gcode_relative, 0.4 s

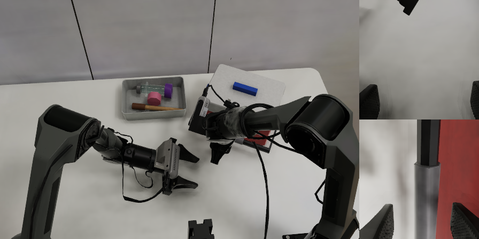R 333 -154 66, 44 -24 -87, 76 -41 50, 44. L 246 -53 36, -16 -89 -42, -98 18 1, 71. Camera -211 34 919, 58 -6 -81, -10 -99 0

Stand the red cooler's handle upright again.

T1 G91 G1 X4.6 Y-2.7 Z-9.8
T2 G91 G1 X0.0 Y0.0 Z0.0 A0.0 B0.0 C0.0 S72.4
